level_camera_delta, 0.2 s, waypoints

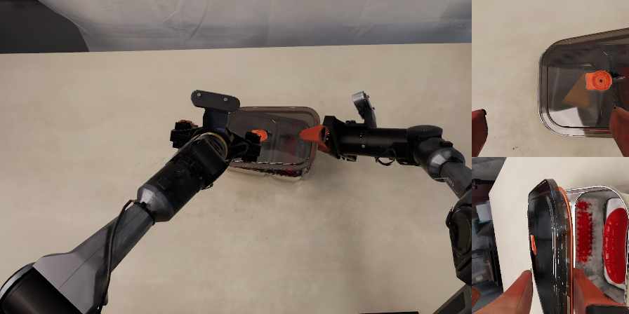R 161 732 349, -80 51 30, 50 86 -11, 32. L -29 676 328, 10 81 58, 98 1 -18, 98. Camera 865, 0 92 38, 100 0 0

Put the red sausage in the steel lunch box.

R506526500500501499501 L500500500500500500501
